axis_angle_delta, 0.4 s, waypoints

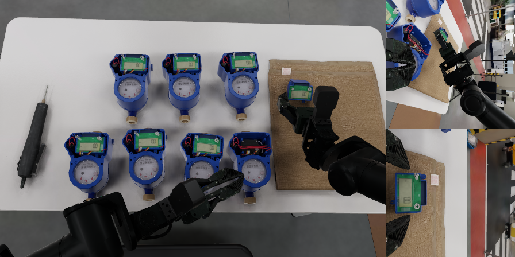R 572 -339 31, 83 -5 -56, -4 -100 3, 79. L 296 -131 164, 44 -81 -37, -88 -48 0, 0. Camera 152 0 943, 32 -3 -95, 1 -100 3

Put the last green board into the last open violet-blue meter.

right position: 0.0 -0.1 -0.4; rotation: 0.85 0.44 0.27 0.3; gripper: 5.9
left position: 0.0 0.0 0.0
